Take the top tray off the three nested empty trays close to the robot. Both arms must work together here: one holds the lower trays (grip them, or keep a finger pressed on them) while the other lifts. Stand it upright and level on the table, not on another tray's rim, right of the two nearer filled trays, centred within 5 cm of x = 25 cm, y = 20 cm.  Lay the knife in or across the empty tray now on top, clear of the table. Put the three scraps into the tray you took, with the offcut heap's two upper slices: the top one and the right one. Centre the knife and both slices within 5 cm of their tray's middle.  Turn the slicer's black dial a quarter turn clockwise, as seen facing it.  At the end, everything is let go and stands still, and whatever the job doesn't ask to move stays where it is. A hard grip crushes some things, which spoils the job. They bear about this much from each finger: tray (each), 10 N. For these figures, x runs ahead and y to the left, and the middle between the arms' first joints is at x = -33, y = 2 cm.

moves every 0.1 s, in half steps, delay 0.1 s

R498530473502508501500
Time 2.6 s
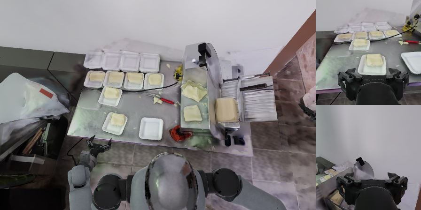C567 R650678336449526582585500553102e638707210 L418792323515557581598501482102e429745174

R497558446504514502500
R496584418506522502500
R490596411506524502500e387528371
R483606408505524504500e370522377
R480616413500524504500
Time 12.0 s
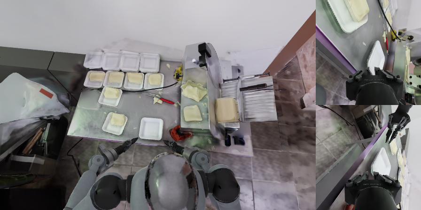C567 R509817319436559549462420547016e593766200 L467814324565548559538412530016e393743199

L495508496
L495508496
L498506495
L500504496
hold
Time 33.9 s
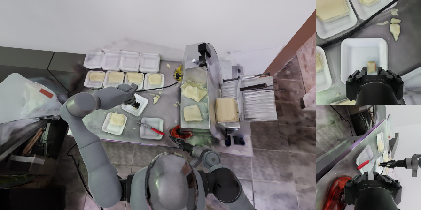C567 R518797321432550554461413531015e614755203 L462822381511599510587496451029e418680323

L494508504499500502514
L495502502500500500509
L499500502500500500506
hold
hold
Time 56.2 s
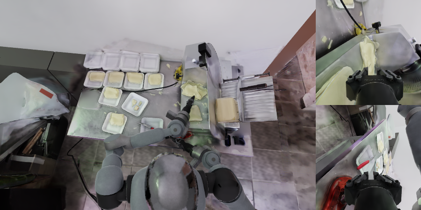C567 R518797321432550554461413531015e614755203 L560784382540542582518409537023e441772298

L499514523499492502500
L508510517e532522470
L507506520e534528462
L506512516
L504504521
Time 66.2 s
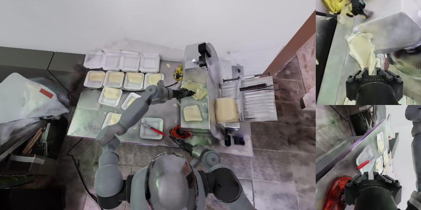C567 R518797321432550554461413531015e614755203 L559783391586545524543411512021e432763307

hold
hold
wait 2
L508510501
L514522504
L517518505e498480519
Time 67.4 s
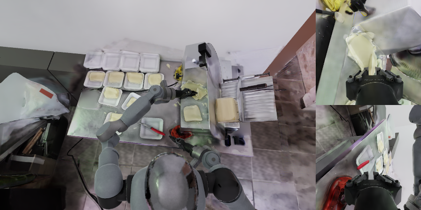C567 R518797321432550554461413531015e614755203 L565786392586545524543411512021e432757312

L511494505500500500494e492468523
L500498504501500503494
L498500504500500500489
L499496502500500500492
L502496501500500500493e488478512
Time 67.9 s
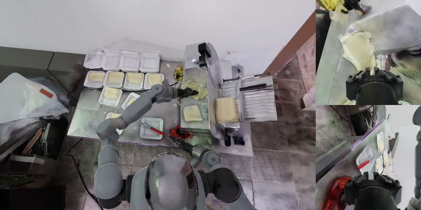C567 R518797321432550554461413531015e614755203 L566785393586545523544411512009e432753315

L502494501500500500495e487476514
L499498502502500501495
hold
hold
hold
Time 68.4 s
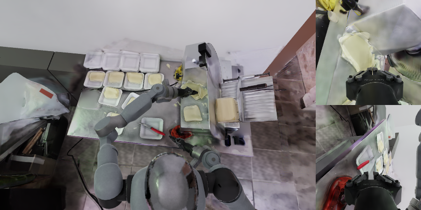C567 R518797321432550554461413531015e614755203 L567784393586545524544411512003e431750317

L497478501500500500504
L496456500
L485444500
L475450498
L482474501
L497488501
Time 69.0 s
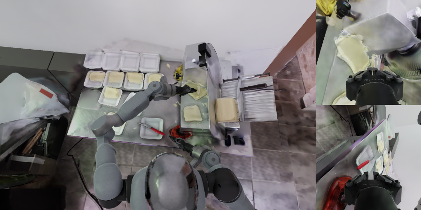C567 R518797321432550554461413531015e614755203 L563775393586545524544411512003e428748317

L502496496
L501498498
hold
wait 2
L464500493500498496500
L428500485501498494500
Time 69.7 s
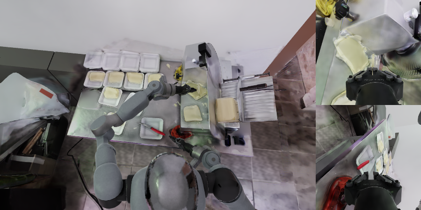C567 R518797321432550554461413531015e614755203 L561774392587544524542410512003e423748314

L402504480502498494500
L403494474503498493500
L398500474504498491500e424516433
L399502476504500491500e430512431
L399512483501498494500
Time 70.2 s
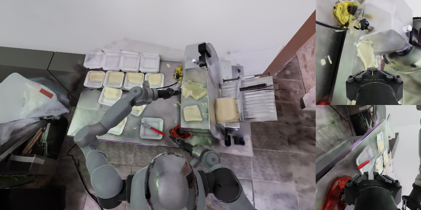C567 R518797321432550554461413531015e614755203 L536776388588539526537408511003e406750303

L396514488502498494500
L398526494
L398536500
L397540506499496502500
L396544510e442408499
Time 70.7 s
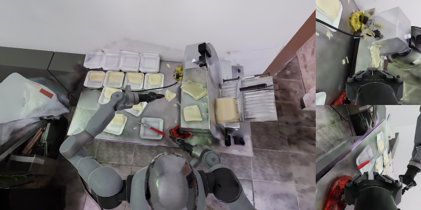C567 R518797321432550554461413531015e614755203 L507782386589535528533406510003e391744291

L398548509e451384518
L393554511
L392558508498498506500
L390556507498496506500
L389554509500496504500
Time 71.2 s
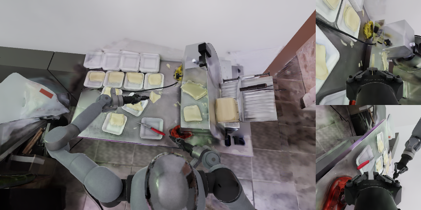C567 R518797321432550554461413531015e614755203 L482793388589535529533406511003e384722295

L389554509e521442544
L405554507e528460547
L418552508499498506500
L438554504
L451554503e526520526
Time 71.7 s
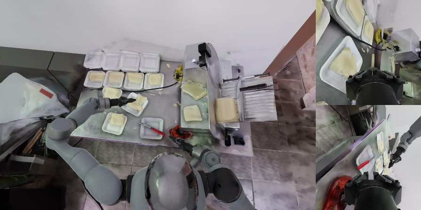C567 R518797321432550554461413531015e614755203 L461805389588536530534407511003e388715303

L461552499e528522527
L463548500
L476528501
L491510501
hold
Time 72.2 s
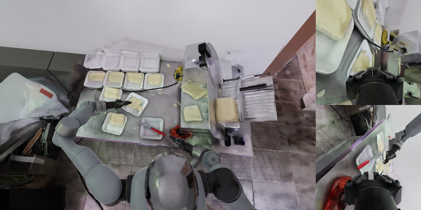C567 R518797321432550554461413531015e614755203 L455814389588537530535407512003e392719306

hold
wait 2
L501514498500500500490
L501528498
L498524499499500502514
L495508502499500502513
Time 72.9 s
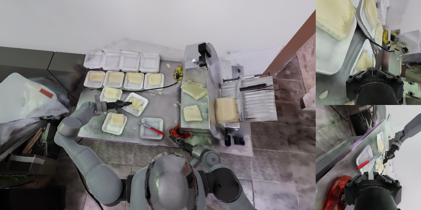C567 R518797321432550554461413531015e614755203 L456817388588537530535407512005e393721307

L497502501500500500510
hold
hold
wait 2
L479490493
L460480487
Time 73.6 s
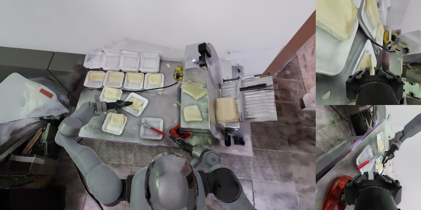C567 R518797321432550554461413531015e614755203 L454816388588537530535407512014e393719307

L449460487e483454493
L457444484
L461420485
L462408482
L471420486
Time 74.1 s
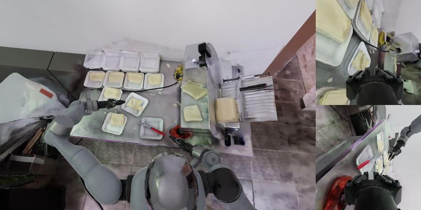C567 R518797321432550554461413531015e614755203 L442800385588537530535407511014e389707305

L478442486
L490474487
L498492495
L502502496
hold
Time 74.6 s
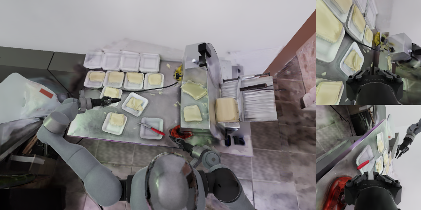C567 R518797321432550554461413531015e614755203 L439792384588537530535407512014e389697305

hold
hold
hold
hold
hold
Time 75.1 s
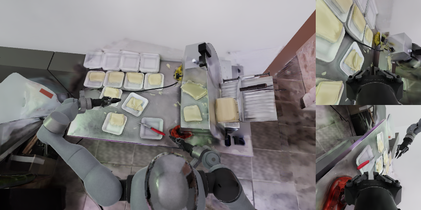C567 R518797321432550554461413531015e614755203 L439792383588537530535407512014e389697305

hold
hold
hold
hold
hold
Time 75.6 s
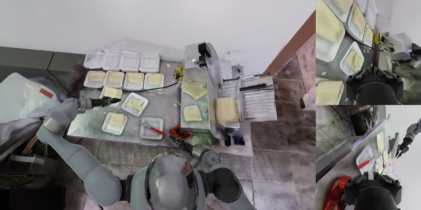C567 R518797321432550554461413531015e614755203 L439792383588537530535407512014e389697305

hold
hold
hold
hold
hold
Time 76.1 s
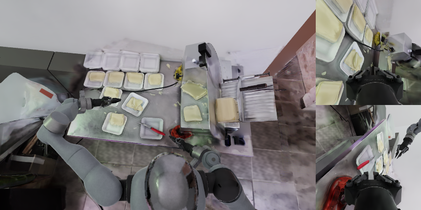C567 R518797321432550554461413531015e614755203 L439792383588537530535407512014e389697305

done
